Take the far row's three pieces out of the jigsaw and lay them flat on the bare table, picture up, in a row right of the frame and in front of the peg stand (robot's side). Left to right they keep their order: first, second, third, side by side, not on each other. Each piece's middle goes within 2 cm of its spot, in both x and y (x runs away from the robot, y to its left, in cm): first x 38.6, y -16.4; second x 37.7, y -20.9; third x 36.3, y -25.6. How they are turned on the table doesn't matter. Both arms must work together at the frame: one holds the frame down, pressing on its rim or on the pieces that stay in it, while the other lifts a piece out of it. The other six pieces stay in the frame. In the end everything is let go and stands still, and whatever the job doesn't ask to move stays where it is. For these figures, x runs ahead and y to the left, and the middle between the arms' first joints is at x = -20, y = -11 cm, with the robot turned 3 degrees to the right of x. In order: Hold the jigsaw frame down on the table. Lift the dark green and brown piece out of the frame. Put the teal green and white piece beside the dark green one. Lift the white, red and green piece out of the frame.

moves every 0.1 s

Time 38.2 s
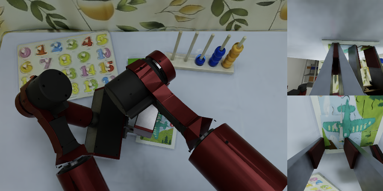C570 R507664294498600501471500404036e552570232 L502663280571570494510498600000e492625220

R500496500
R500495500
R500493500
R500492500
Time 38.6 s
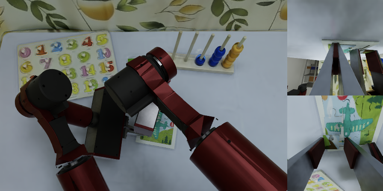C570 R507662294499600502471501404036e552569232 L502663280571570494510498600000e492625220

R500491500
R500495500
hold
hold
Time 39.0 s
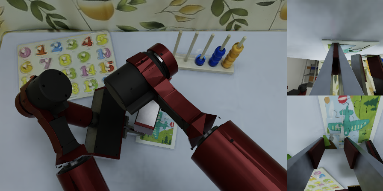C570 R507660295499600502471501404036e553568233 L502663280571570494510498600000e492625220

hold
R519502520501498500500e511504513
R557507555502494500500e536514537
R568509560502494499500e543518541
R536505529e523511521
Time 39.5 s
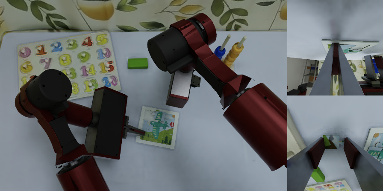C570 R526662313499600504478504403036e562571243 L502663280571570494510498600000e492625220

R507502505
R499500500
hold
hold
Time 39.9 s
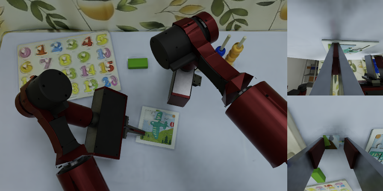C570 R526663313499600504478503403036e563572244 L502663280571570494510498600000e492625220

R500503500
R500506500
R500504500
R500503500
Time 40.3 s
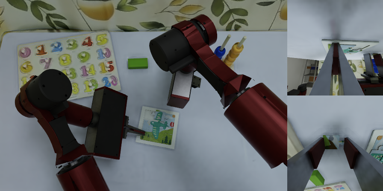C570 R526664313499600503478503402036e563573244 L502663280571570494510498600000e492625220

R500504500
R500503500
hold
R500501500500500500514
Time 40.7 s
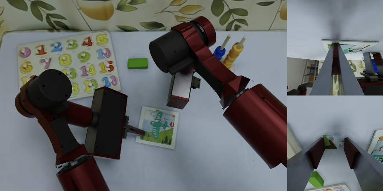C570 R526665313499600503478503402041e563574244 L502663280571570494510498600000e492625220

R500501500500500500511
hold
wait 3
R500497500
R500495500
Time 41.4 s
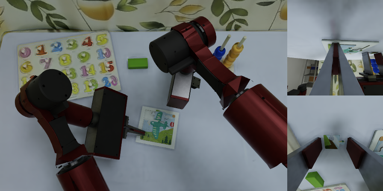C570 R526665313499600503478503402048e563573244 L502663280571570494510498600000e492625220

R500493500
R500492500
R500491500500500500495
R500490500500500500495
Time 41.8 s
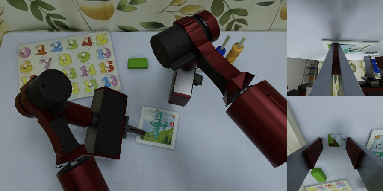C570 R527661314499600504478504403044e563571244 L502663280571570494510498600000e492625220

R500494500500500500493
R500498500500500500494
hold
hold
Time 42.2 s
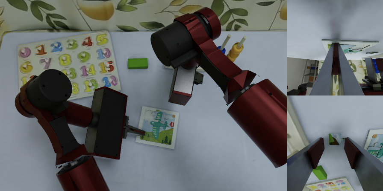C570 R527660314499600504477504403039e562570243 L502663280571570494510498600000e492625220

hold
R495500494e497499497
R483500480499502500500e485491486
R472501465498503500500e474485475
R470503457498503500500e469482467
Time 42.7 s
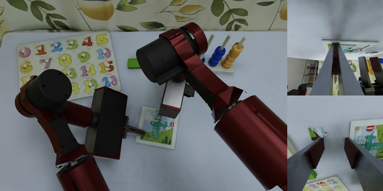C570 R519661303500600501474501403039e556566237 L502663280571570494510498600000e492625220

R476504458499504499500e471483466
R486503472e481489475
R494501488e492496489
R499500498
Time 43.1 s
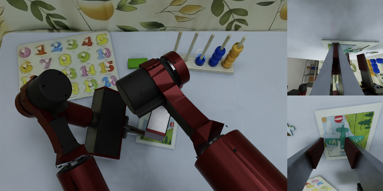C570 R513662291500600500472500404039e549562227 L502663280571570494510498600000e492625220

hold
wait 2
R500500501
R501500502
R501501502
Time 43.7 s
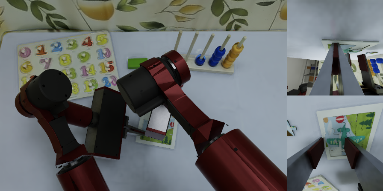C570 R514662292500600501472501404039e549562227 L502663280571570494510498600000e492625220

R500501502
R500501502
R501502502
R501502501
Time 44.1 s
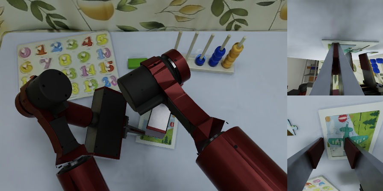C570 R514663293500600501472501404039e549563228 L502663280571570494510498600000e492625220

R500502501
R500502501
R501502501
hold
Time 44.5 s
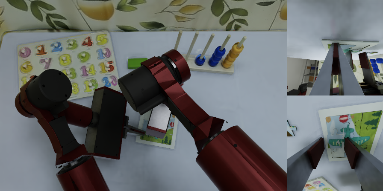C570 R514663293500600501472501404039e550563229 L502663280571570494510498600000e492625220

hold
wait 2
R500502500
R500503499
R500503499
